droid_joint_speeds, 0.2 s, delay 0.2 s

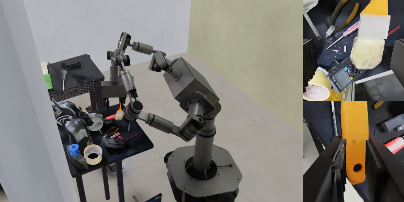R joints 74 80 0 -60 107 98 4, 607 -20 165, 6 17 -98, 96 -29 0, 15. L joints -77 80 -11 -56 -104 118 19, 663 109 220, 4 -3 -100, -99 11 -4, 68. Base. Camera 740 1563 1246, -16 -81 -56, -98 20 0

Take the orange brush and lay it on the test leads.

[0.00, 0.00, 0.00, 0.00, 0.00, 0.00, 0.00, 1.00, 0.00, 0.04, -0.01, 0.04, 0.02, 0.03, 0.02, 0.07, 0.000, 0.000, 0.00]
